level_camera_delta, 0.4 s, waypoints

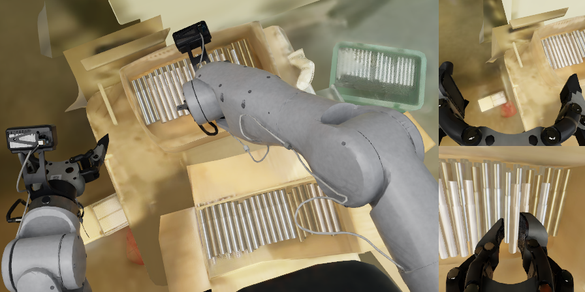R 2 1111 337, 1 91 41, 92 -17 36, 18. L -258 925 169, -7 56 82, 99 -2 10, 121. Camera 1170, 0 99 17, 100 0 0

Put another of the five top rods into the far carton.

R501491496500500500497
